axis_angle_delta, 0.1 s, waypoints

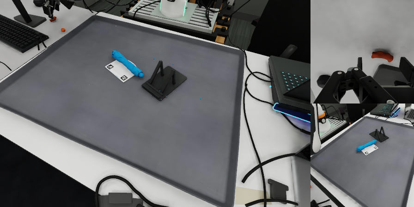R 373 -528 26, -1 -53 -85, 96 24 -16, 64. Camera 903 304 414, -52 -23 -83, -43 90 2

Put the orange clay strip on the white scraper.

position: 0.9 -0.9 -0.3; rotation: -0.09 -0.42 -0.90 7.2; gripper: 6.4
